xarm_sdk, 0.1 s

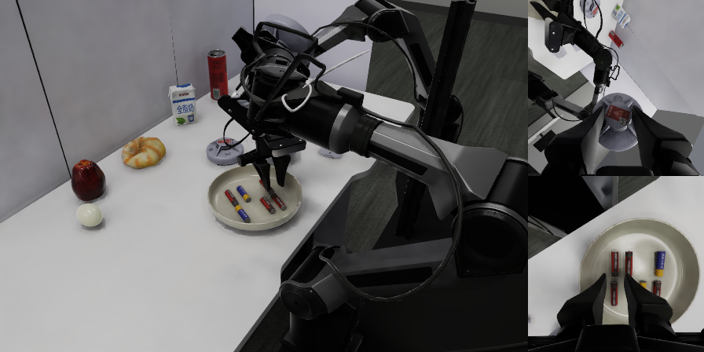R 241 27 50, -23 14 -96, 49 87 1, 26. L 184 120 382, 52 -84 -17, 69 29 66, 42. Camera -159 683 651, 43 -67 -60, -84 -54 -1
right.set_servo_cartesian([240.9, 26.8, 49.8, 179.2, -15.7, 150.9])
right.set_gripper_position(219)
left.set_servo_cartesian([184.2, 120.2, 382.5, 104.6, 47.0, 42.4])
left.set_gripper_position(362)

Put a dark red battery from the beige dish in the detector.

right.set_servo_cartesian([239.4, 26.1, 47.6, 179.7, -15.8, 151.0])
right.set_gripper_position(211)
left.set_servo_cartesian([184.2, 120.2, 382.5, 104.5, 47.0, 42.4])
left.set_gripper_position(167)
